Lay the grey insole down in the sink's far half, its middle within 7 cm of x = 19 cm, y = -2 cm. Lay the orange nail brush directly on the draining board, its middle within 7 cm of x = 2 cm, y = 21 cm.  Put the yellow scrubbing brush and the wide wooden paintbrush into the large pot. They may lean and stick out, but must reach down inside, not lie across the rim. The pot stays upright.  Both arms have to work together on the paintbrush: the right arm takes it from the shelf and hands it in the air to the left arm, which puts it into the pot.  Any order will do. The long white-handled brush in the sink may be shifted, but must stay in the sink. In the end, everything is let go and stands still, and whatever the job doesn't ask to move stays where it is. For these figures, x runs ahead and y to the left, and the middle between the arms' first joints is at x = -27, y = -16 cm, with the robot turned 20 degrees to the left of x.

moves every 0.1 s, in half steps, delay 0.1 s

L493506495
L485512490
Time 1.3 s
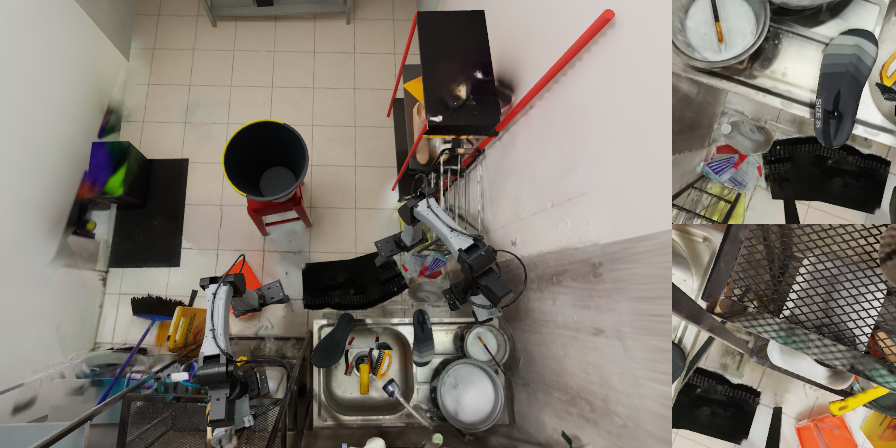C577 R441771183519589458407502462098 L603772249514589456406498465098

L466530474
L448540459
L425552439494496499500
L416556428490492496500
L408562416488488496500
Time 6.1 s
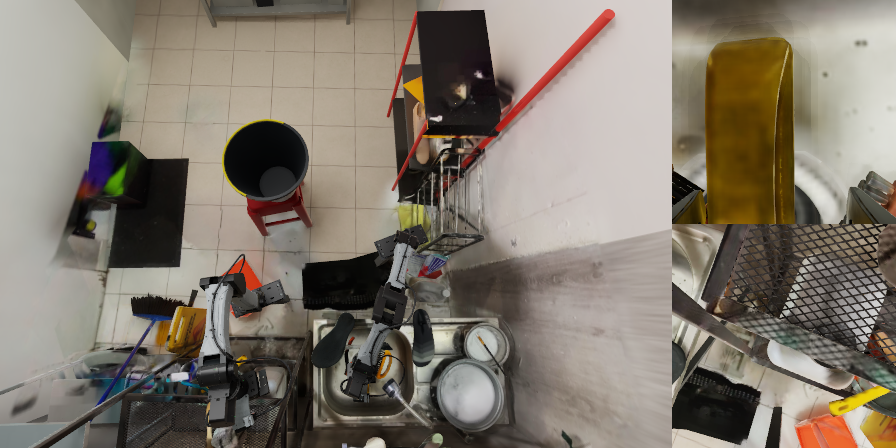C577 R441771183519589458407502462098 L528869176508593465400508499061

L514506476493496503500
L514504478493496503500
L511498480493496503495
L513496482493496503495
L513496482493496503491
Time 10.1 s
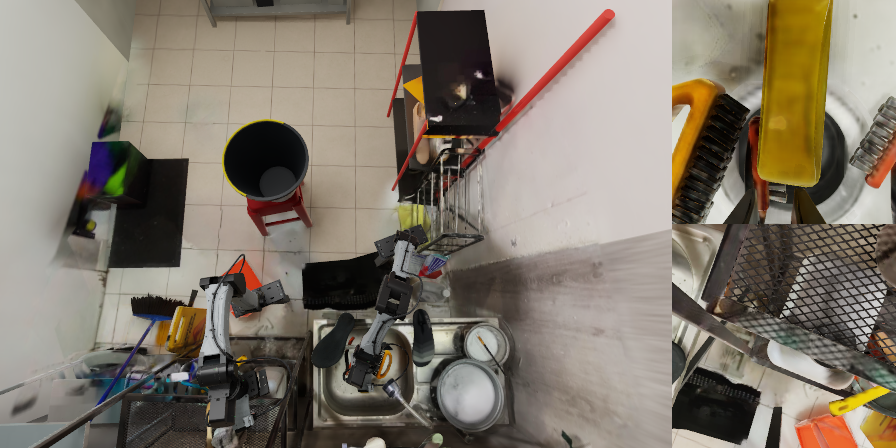C577 R441771183519589458407502462098 L532859187512593464401511495015

L505480497496498499506
L504494499
L504504501500500498506
L504506503
L504506501500500498506
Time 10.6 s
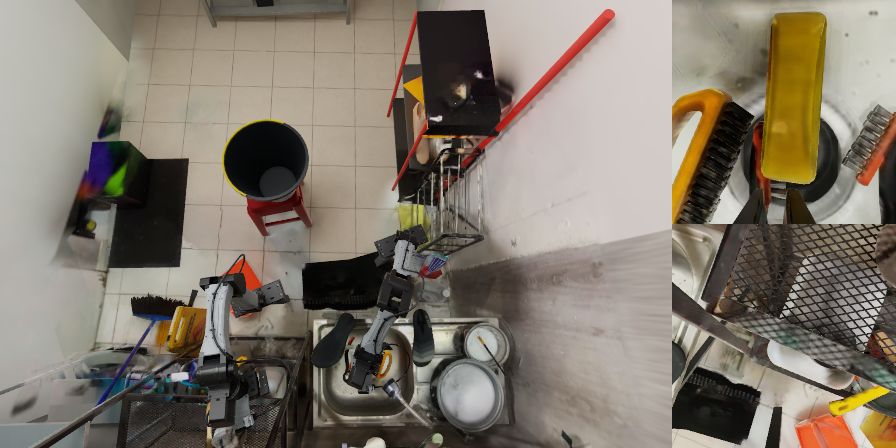C577 R441771183519589458407502462098 L532856186512592463401511494009

L504506503500500498506
L502506502
L502506502502500498506
hold
L500504500500500500506
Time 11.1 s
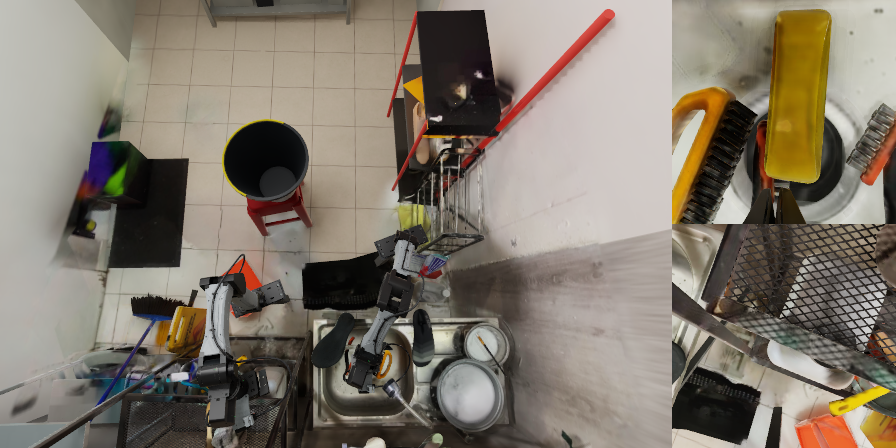C577 R441771183519589458407502462098 L532856186513592463401512494003

L498502500500500500506
hold
L500502498500500500506
hold
L498506489500502502540
L495512481499504504540
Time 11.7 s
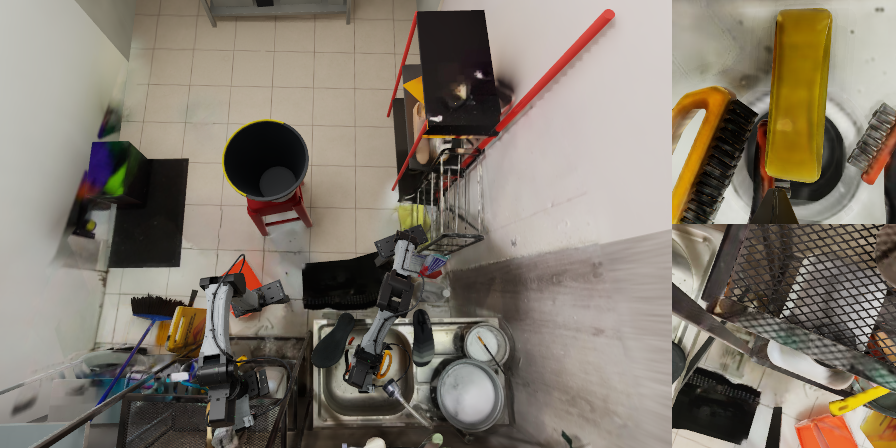C577 R441771183519589458407502462098 L532856186513592463401512494017

L490518464499508508539
L484526449498510512517
L485544443500510512509
L488564447504510513500
L491578456504508511500
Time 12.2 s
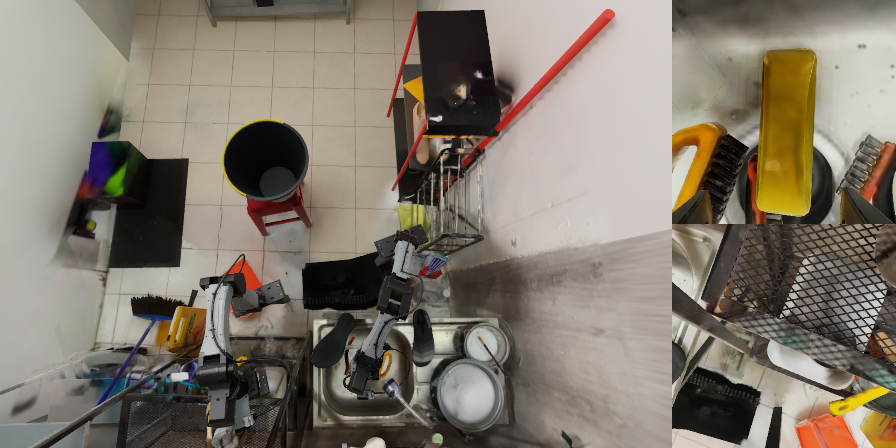C577 R441771183519589458407502462098 L531857179510591460400509497056

L490584462504508511500
L491574468503506509500
L489560470501506508500
L490546472499504508500
L490538472496504510500
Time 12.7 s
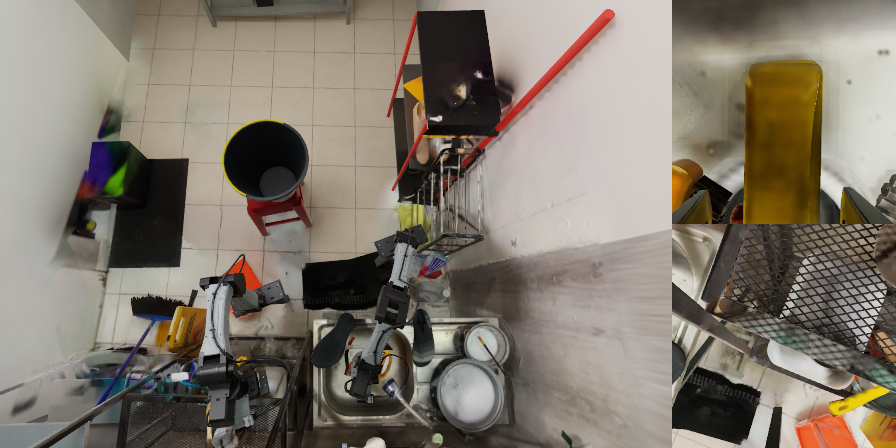C577 R441771183519589458407502462098 L531867175508593463400509500056

L492532476496502510500
L493530481499502508500
L492528485499502508494
L492526487499502508494
L494526489501502508487
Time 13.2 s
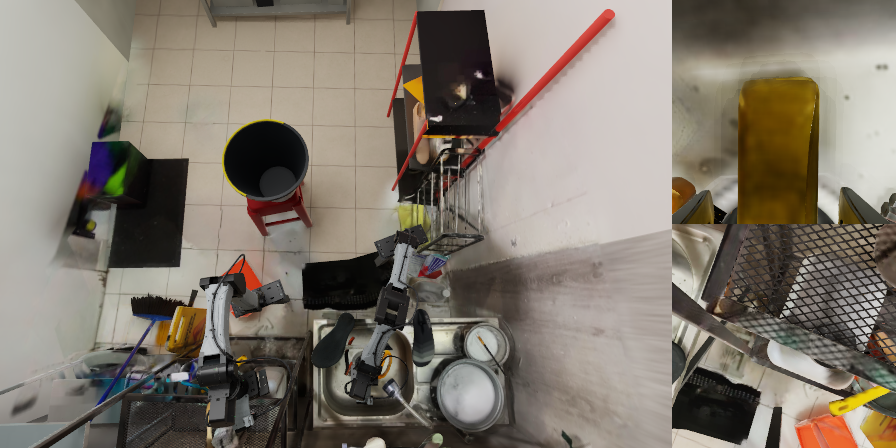C577 R441771183519589458407502462098 L531868174508592462400508500051

L494528489501502508487
L495524491501502506487
L497516495499502504487
L496508497500502502487
L498508500500500502487
